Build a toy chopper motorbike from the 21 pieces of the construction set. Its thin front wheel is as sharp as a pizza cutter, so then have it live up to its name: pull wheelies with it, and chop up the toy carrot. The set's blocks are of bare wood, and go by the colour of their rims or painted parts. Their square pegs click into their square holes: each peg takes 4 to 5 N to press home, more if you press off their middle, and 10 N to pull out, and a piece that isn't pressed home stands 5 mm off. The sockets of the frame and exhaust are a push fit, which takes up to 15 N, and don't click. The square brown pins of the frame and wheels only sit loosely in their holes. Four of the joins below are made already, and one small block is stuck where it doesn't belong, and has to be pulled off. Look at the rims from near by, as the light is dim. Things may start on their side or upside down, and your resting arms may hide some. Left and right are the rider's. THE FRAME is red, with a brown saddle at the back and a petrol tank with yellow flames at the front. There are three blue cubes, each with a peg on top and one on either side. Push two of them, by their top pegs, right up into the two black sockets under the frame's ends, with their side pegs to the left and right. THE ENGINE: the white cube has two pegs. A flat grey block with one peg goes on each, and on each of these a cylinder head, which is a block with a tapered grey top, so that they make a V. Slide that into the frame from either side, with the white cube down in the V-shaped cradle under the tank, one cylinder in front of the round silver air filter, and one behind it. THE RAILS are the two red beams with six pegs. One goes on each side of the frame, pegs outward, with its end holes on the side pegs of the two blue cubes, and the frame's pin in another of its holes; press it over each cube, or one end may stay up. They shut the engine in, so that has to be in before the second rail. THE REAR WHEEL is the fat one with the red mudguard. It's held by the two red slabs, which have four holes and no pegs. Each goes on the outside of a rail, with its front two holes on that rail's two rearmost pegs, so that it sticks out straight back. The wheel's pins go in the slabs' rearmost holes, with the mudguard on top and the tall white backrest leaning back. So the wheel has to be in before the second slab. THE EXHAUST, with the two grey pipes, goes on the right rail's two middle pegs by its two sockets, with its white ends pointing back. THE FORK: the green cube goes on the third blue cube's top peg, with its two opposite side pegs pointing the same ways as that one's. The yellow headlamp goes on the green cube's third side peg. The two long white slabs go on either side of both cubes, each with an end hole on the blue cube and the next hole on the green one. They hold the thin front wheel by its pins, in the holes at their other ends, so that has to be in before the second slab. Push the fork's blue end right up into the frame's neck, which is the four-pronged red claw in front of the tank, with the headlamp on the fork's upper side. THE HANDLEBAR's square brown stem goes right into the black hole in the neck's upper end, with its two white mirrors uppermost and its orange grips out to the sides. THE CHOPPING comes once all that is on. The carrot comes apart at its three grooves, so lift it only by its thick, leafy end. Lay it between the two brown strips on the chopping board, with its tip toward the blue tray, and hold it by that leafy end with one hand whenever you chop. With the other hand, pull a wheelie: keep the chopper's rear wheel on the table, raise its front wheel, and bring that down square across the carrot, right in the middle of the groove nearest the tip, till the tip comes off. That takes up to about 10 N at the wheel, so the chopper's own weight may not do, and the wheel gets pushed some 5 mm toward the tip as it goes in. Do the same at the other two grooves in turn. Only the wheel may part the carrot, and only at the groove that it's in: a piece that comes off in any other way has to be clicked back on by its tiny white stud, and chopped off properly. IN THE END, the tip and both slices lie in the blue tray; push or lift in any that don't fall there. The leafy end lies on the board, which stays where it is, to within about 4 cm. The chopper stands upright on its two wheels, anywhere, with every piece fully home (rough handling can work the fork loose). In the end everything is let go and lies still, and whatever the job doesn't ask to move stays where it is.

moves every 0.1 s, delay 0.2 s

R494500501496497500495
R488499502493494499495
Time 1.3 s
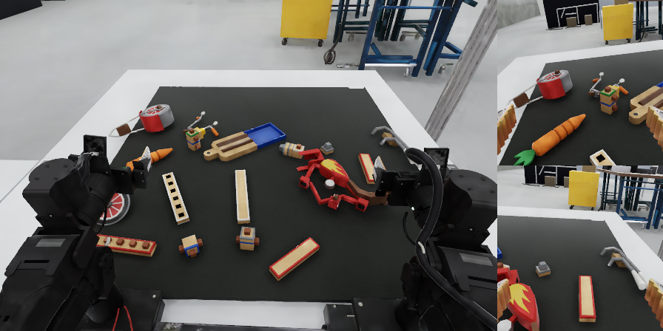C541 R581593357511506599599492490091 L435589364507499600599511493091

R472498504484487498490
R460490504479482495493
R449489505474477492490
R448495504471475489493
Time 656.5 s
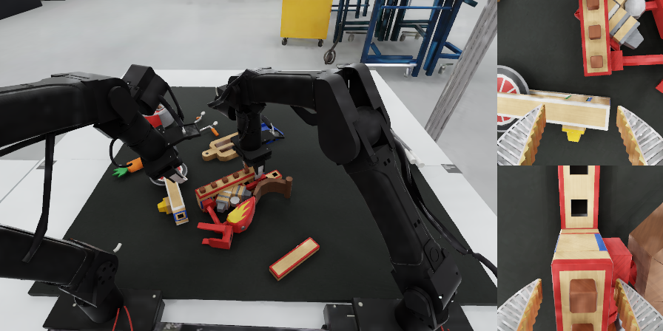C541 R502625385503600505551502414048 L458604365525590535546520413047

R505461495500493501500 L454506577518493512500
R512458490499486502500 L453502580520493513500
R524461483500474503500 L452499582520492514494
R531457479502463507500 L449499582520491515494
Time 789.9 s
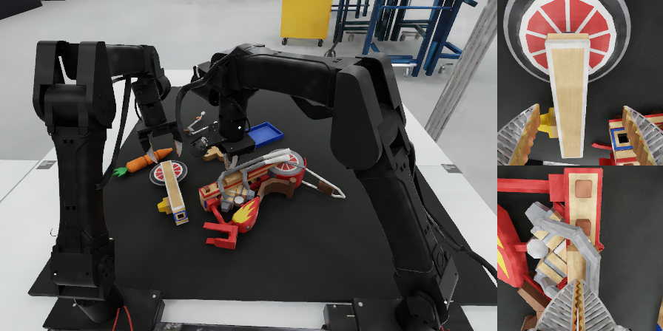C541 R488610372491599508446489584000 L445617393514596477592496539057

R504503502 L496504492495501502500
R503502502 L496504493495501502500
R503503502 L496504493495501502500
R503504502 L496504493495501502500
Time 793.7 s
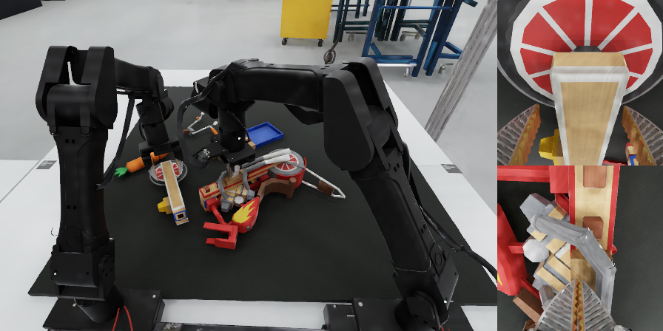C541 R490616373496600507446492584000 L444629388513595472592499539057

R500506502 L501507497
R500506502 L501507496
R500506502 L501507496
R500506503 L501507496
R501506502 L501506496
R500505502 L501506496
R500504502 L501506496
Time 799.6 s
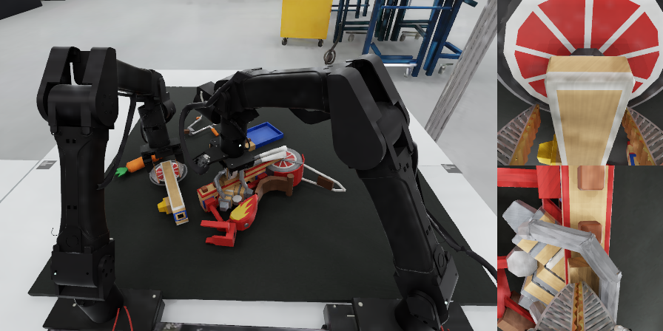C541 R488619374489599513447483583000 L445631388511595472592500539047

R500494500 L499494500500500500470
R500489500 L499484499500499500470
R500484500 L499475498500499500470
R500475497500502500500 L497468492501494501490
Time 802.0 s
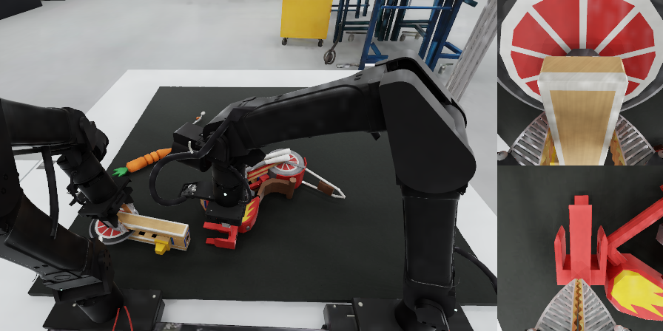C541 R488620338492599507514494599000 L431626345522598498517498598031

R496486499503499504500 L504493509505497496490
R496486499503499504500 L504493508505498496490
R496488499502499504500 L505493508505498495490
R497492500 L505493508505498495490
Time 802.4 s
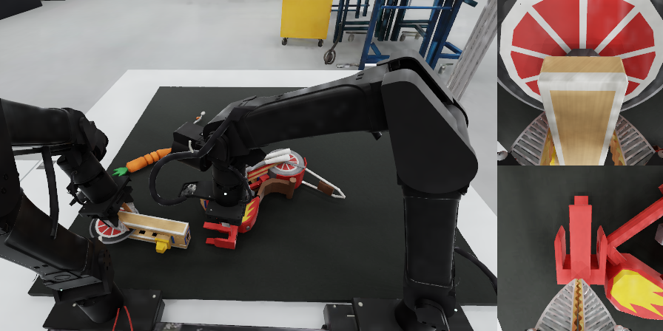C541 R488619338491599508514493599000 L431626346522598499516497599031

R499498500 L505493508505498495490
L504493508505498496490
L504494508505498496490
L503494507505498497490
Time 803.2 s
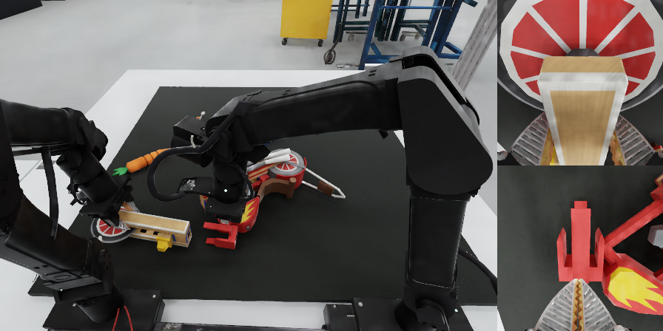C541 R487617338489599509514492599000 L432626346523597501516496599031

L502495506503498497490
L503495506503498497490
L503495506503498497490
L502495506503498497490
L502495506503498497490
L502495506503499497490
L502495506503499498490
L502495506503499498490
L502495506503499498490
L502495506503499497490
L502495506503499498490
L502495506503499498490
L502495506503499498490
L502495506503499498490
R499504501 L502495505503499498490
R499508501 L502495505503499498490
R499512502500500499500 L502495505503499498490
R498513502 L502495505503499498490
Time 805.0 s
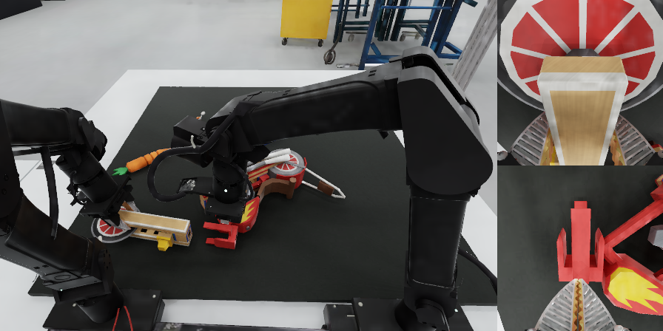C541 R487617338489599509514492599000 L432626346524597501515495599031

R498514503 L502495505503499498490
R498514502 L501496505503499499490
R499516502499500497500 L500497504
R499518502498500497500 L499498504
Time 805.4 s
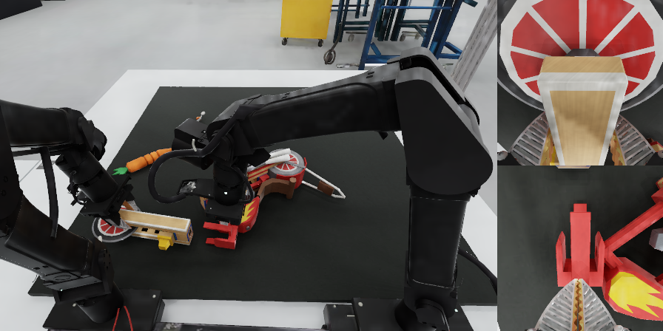C541 R487619338488599510514492599000 L432625347525597502515494599031

R499519502498501497500 L499498504
R499516502498500497500 L499498503
R500513501 L499498503
R500511501 L499498503
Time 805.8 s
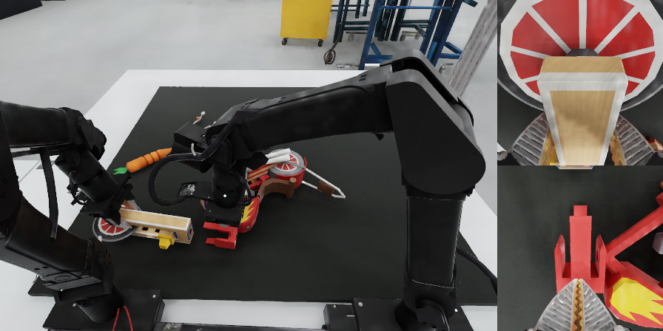C541 R486621338488599509514492599000 L432625347525597503515493599031

R500510501 L499498503
R500510501 L499498503
R500510501 L499498503
R500510501 L499499503
R500508501 L499499503
R500504501 L500499503
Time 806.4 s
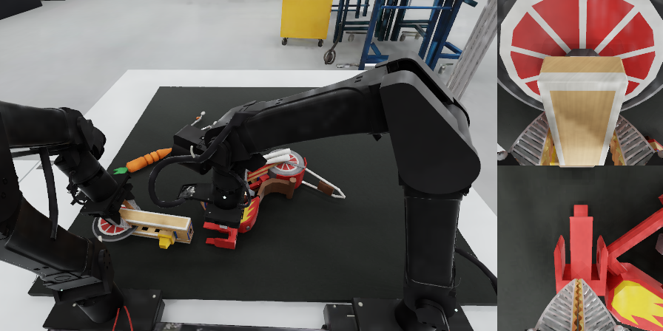C541 R486622338489599509514493599000 L432625347525597503515493599031

R499500501 L500499503
R499499501 L500499503
L500499502
L500499502
L500499502
L500499502
L500499502
L500499502
L500499502
L500499502
L500499502
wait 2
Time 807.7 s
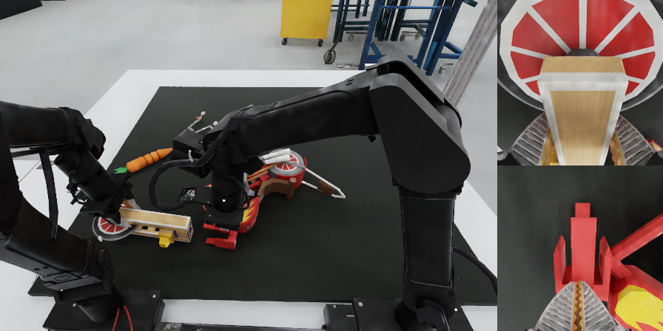C541 R487624338491599508513493599000 L432625348525597504514493599031

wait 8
R499501501
hold
hold
hold
R500507501
R501509500
R501510500
R503511498
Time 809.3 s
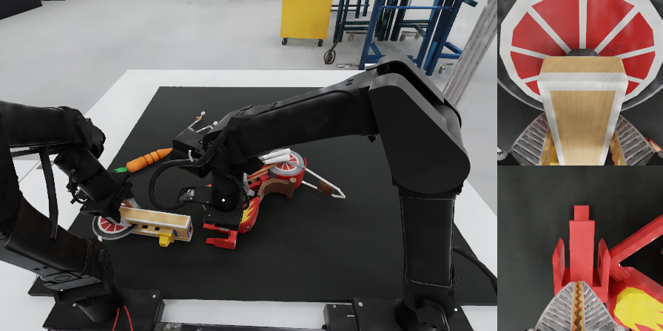C541 R486624339490599509514493599000 L432625348525597504514492599031

R505514497
R505517497
R505520497
R507522497
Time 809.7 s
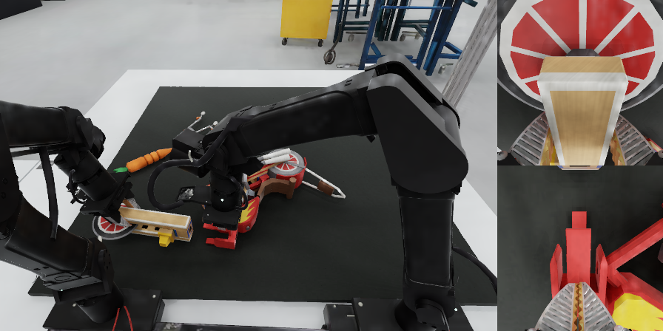C541 R485624339488599509514492599000 L432625348525597504514492599031

R509525496499500496500
R509528496498500496500
R509530495498500496500
R509532495498500496500
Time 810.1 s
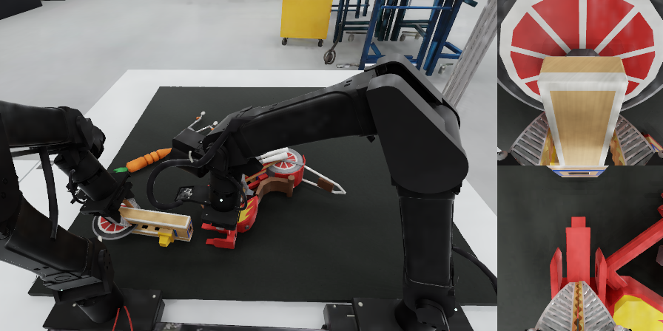C541 R484624339487599510514492599000 L432625348525597504514492599031

R509534496498500496500
R509535496498500495500
R509536496498500495500
R509538496498501495500
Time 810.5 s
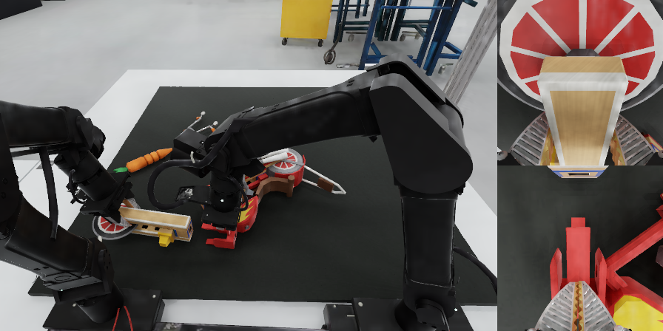C541 R484624339486598510514492599000 L432625348525597504514492599031

R509538495498500495500
R509539495498500495500
R509540495497500494500
R509541495497501494500
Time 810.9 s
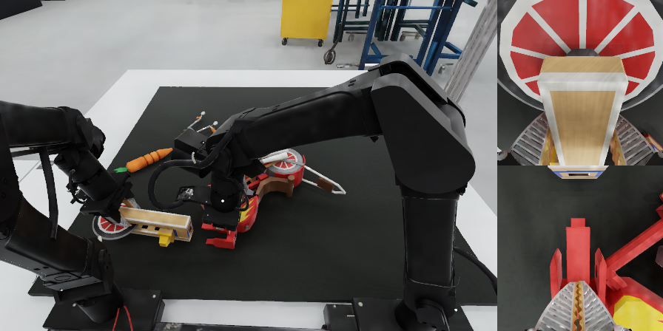C541 R484624339485598511514491599000 L432625348525597504514492599031

R509541495497501494500
R509542495497501494500
R509543495497500494500
R509544495497500494500
R509544496497500494500
R508544496497500494500
R508545496497501494500
R509545496497501494500
R509546496497501494500 L502503500499500499490
R508546496497500494500 L504505500499500498490
R508546496498500494500 L507509501499500497490
R508546496498501494500 L509510501499500496490
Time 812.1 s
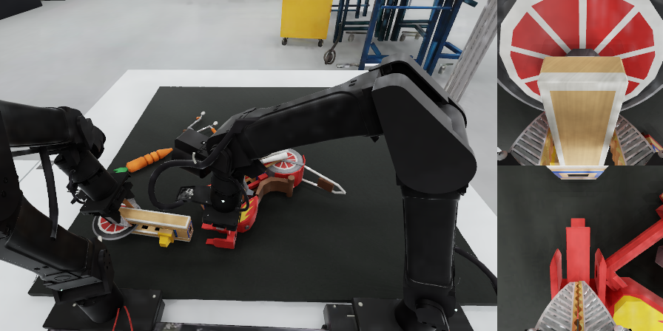C541 R484624339485598511514491599000 L432625348526597503514493599031

R508547496497501494500 L509510500499501497490
R508547496497501494500 L509511497498501497490
R508547496497500494500 L509511495498501497490
R508546496498500495500 L510513494497500496490
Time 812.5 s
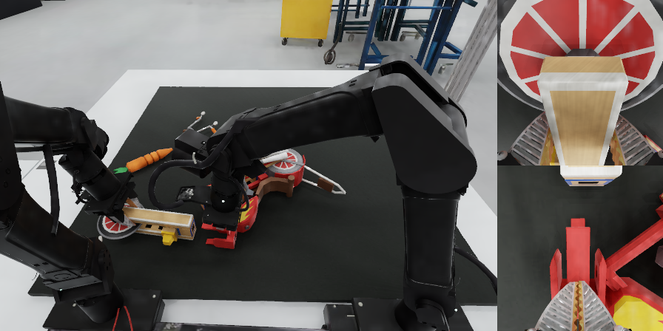C541 R484624339485598511514491599000 L433626350528596504514492599031

R508546496498501495500 L509512492497500497490
R507547496498501495500 L509512492497500497490
R507547496497501494500 L509512492497501497490
R507546496497500494500 L509512492497501497490
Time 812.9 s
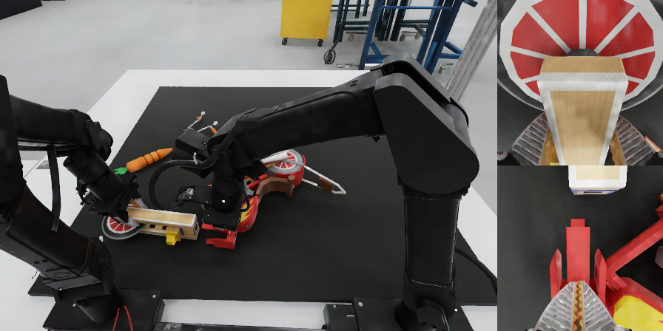C541 R484624339484598511514491599000 L435628350529596503514492599031

R507545496497500494500 L507510491497501497490
R508546496497501494500 L506508491497500498490
R509547496497501494500 L505507491497500498490
R509547496497501494500 L505507490497500498490
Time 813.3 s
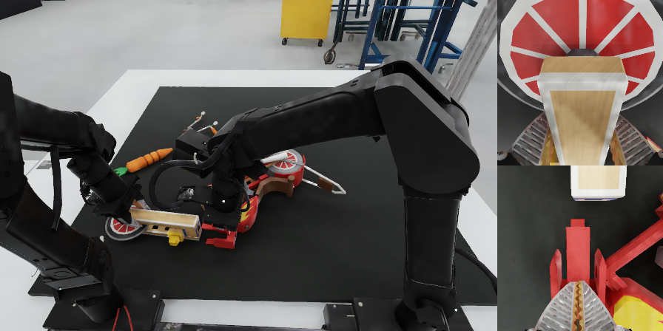C541 R484624339484598511514491599000 L436629351531595503515492599031

R508547496497501494500 L505507490497500498490
R507546496497500494500 L504506490497500499490
R507546496497501494500 L504506489497500499490
R508547496497501494500 L504507489497501499490
R509548496497501494500 L504507489497501499490
R509548496497501494500 L504507489497501499490
R508547496497501494500 L504507489497501499490
R507547496497501494500 L504506489497501499490
R507547496497501494500 L504507489497501499490
R508547496497501494500 L504505491
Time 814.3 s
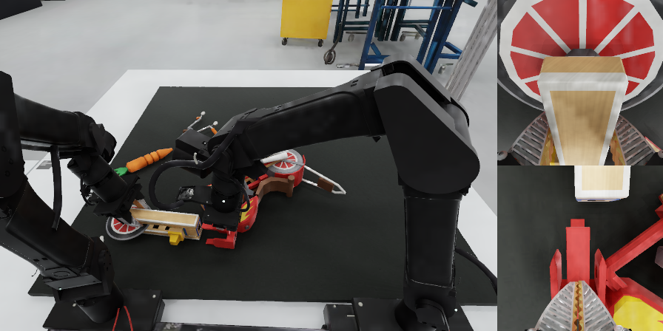C541 R484624339484598511514491599000 L436630351531595503514493599031

R508548496497500494500 L503504493
R508548496497500494500 L503503493
R508548496497501494500 L503503493
R507547496498501494500 L503504493
R507547496498501494500 L503504493
R507547496497500494500 L503503493
R507547496497500494500 L503503493
R508547496497500494500 L503503494
R508548496497501494500 L503503494
R508548496497501494500 L503503494
R507547496498501494500 L502503494
R507547496497501494500 L502503494
R507547496497500494500 L502503494
R508547496497500494500 L502503495
R508548496497501494500 L502503495
R508547496497501494500 L502502495
R508547496497501494500 L502502495
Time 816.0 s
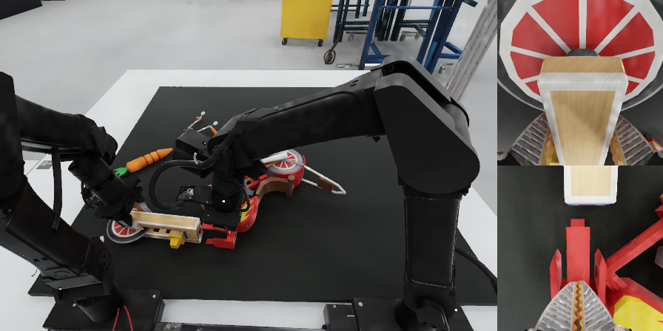C541 R484624339484598511514491599000 L437631350531595501515494599031

R508547496497501494500 L502502495
R508547496497501494500 L502502495
R507547496497501494500 L503501494
R507547496497501494500 L503499494
R508547496497500494500 L504498494
R509548496497500494500 L505497493500500501490
R508547496497501494500 L504497493
R507546496497501494500 L502497495
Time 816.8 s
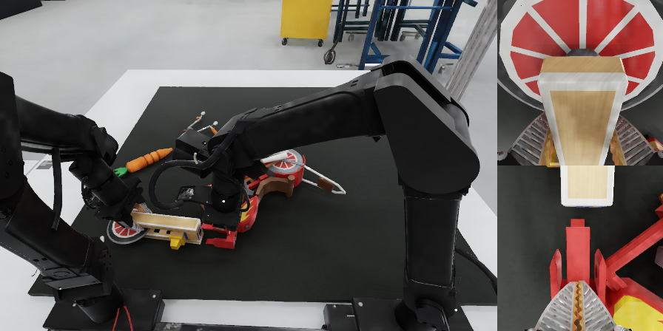C541 R484624339484598511514491599000 L438631349531595501515494599031

R507546496497501494500 L499497496
R508547496497501494500 L499498496
R509548496497500494500 L499498496
R509548496497500494500 L499498496
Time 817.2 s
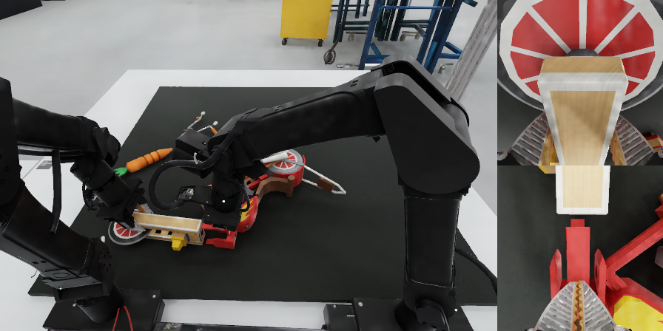C541 R484624339484598511514491599000 L438630348531595502515493599031

R508547496497501494500 L499498496
R507546496497501494500 L499498496
R507546496498501494500 L499498496
R508547496497501494500 L499499496
R509547496497500494500 L499500496
R508547496497500494500 L499500497
R507546496497501494500 L499500497
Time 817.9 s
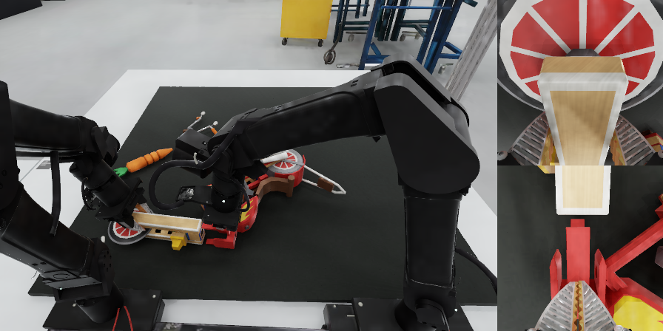C541 R484624339484598511514491599000 L438630348531595502515493599031

R507546496497501494500 L499500497
R508547496497501494500 L499500498
R509548496497501494500 L499500498
R509548496497500494500 L499500498
R508547496497500494500 L499500498
R507546496497501494500 L499500498
R507546497498501494500 L499500498
R508547496497501494500
R509548496497500494500
R508547496497500494500
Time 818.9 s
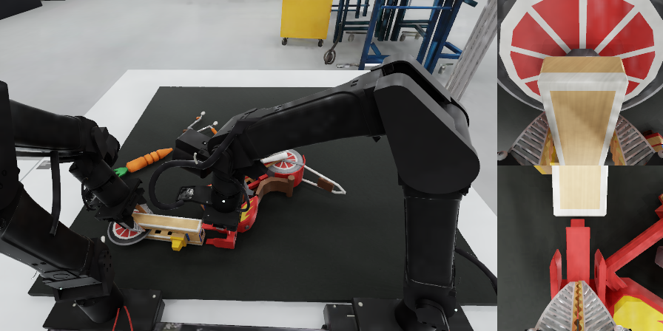C541 R484624339484598511514491599000 L438630348531595501515494599031

R507546496497501494500
R507546497498501494500
R508547496497501494500 L501501500
R509548496497500494500 L502501500
R508547496497500494500 L504501500
R508546496497501494500 L505501499
R507546496497501494500 L506501499
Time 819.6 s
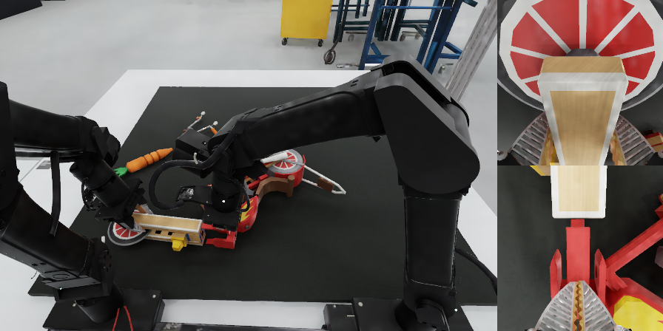C541 R484624339484598511514491599000 L439630347531595501515494599031

R508547496497501494500 L506501500
R508547496497501494500 L505501501
R509548496497501494500 L505502501
R508547496497500494500 L505502501
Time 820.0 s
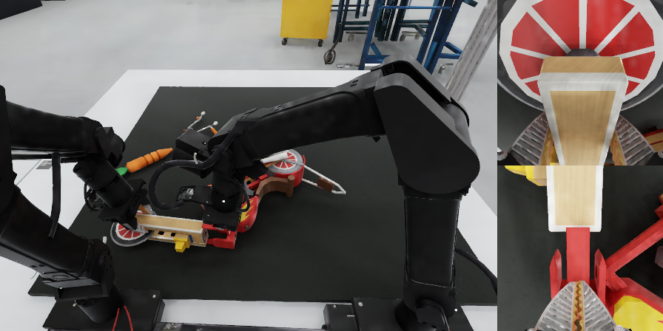C541 R484624339484598511514491599000 L441629347531595500515495599031

R507547496497500494500 L506501502
R507547496497501494500 L506501503
R508547496497501494500 L507501504
R508548496497501494500 L507501504
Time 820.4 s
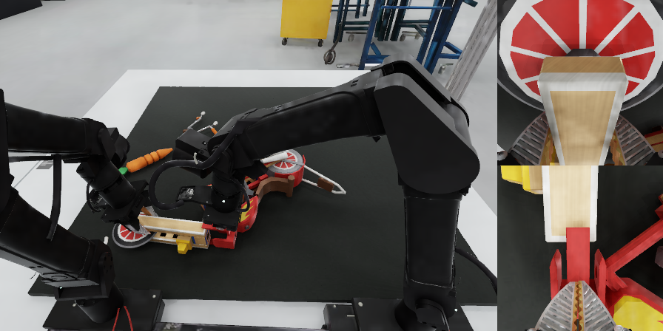C541 R484624339484598511514491599000 L442630346530595499515496599031

R508548496497501494500 L507501505
R508547496497501494500 L505501506503499499490
R508547496497500494500 L503501507503499499490
R507547496497500494500 L502501507503500499490
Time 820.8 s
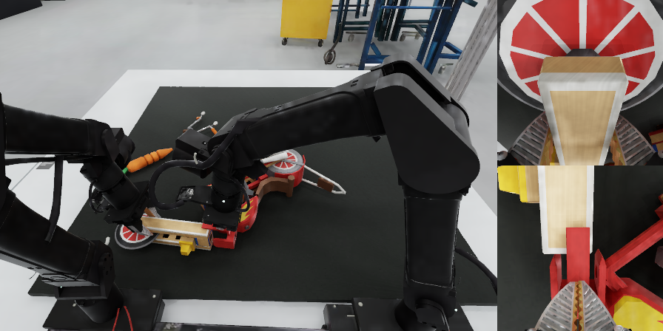C541 R484624339484598511514491599000 L444630345530595498515497599031

R507547496497501494500 L502501507503500499490
R508548496497501494500 L502500508503500499490
R509549496497501494500 L502500507503500499490
R508548496497501494500 L502500508503500499490
R507548496497501494500 L502501508503500499490
R507548496497501494500 L502500508504500499490
R507548496497500494500 L502500508504500499490
R508549496497500494500 L502501507503500499490
R508549496497501494500 L502501507503500499490
R508549496497501494500 L502501507503500499490
R507548496497501494500 L502501507503500499490
R507549496497501494500 L502501508504500499490
R507549496497500494500 L502501507503500499490
R508549496497500494500 L502500507503500499490
R507549496497501494500 L501500507503500499490
R507549497498501494500 L501500507503500499490
R507549496498501494500 L501500507503500499490
R507549496497501494500 L501500507503500499490
R507549496497500494500 L501500507503500499490
R507549496497500494500 L501500506
R507549496497501494500 L501500503
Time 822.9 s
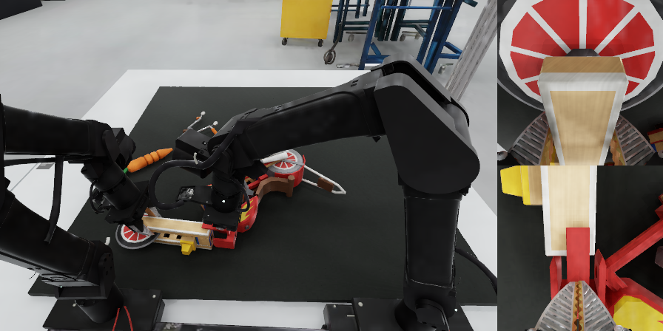C541 R484624339484598511514491599000 L444630346530595500515495599031

R507549496497501494500
R507550496497501494500
R507550496497500494500
R507550496497500494500 L503501499
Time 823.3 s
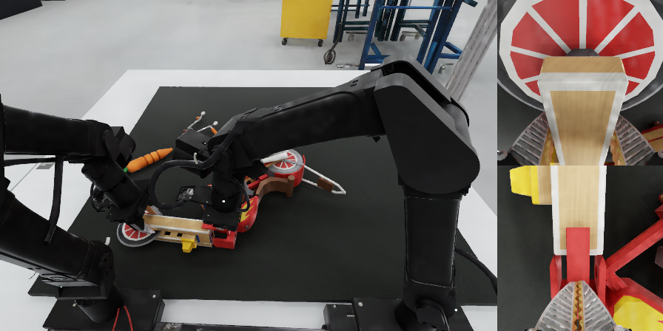C541 R484624339484598511514491599000 L444630347531595501515494599031

R507550496497501494500 L505501499
R507550496497501494500 L507501499
R507550496497501494500 L508500499
R507550496497501494500 L507500498
R507550496497500494500 L507500498
R507550496497500494500 L507500498
